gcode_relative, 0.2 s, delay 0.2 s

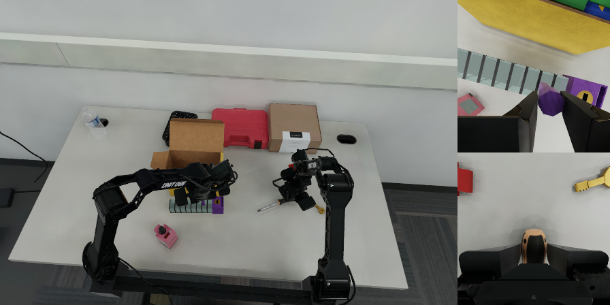R 393 -298 33, 0 0 -100, -87 -49 0, 32. L 280 75 190, 24 8 -97, 35 -93 1, 19. Camera -138 -41 1136, 55 3 -84, 9 -100 2

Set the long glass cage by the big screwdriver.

T1 G91 G1 X0.0 Y0.0 Z0.0 A0.0 B0.0 C0.0 S0.0
T2 G91 G1 X-7.9 Y-25.8 Z-10.3 A0.1 B0.0 C5.3 S0.0
